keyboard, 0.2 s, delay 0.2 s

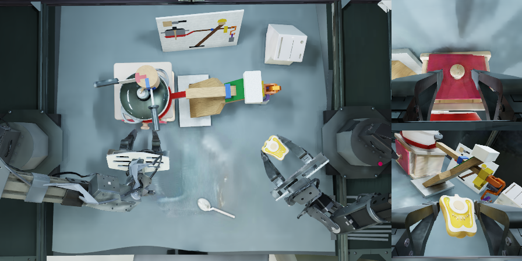R 197 708 -5, -60 26 76, 67 -35 65, 48. L -128 784 28, 0 76 64, -100 -1 2, 41. Camera 848, 1 100 5, 100 -1 0

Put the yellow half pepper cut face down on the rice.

R> d1 r18 w4 i5 q3 l5 x43
